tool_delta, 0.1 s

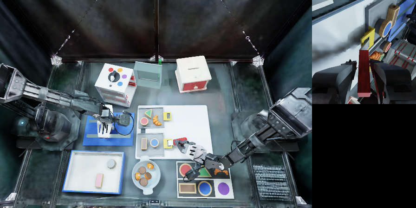R 93 822 192, -67 56 49, -64 -77 1, 15. L -240 849 272, -1 100 0, 0 0 100, 16. Camera 878, -1 91 42, 100 1 0

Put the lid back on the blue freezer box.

R500489503487499504485 L499500468500500500484
